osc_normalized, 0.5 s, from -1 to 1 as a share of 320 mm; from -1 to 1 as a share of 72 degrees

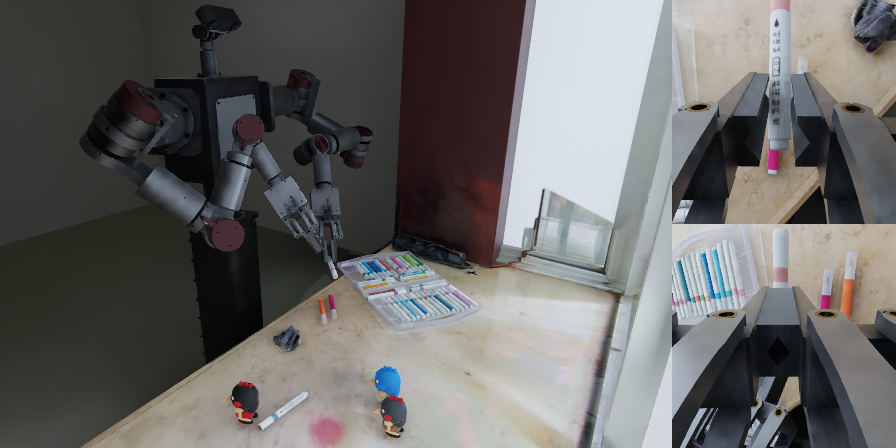R 314 -109 213, 51 11 -86, -75 -44 -50, 0. L 327 -51 158, 28 -50 -82, -87 -49 0, 12. Camera 744 -1148 687, -32 88 -34, 94 34 0

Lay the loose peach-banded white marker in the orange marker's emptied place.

[0.000, 0.001, 0.001, 0.002, 0.001, 0.000, 1.00, 0.011, 0.016, -0.008, 0.000, 0.000, 0.000, 1.00]
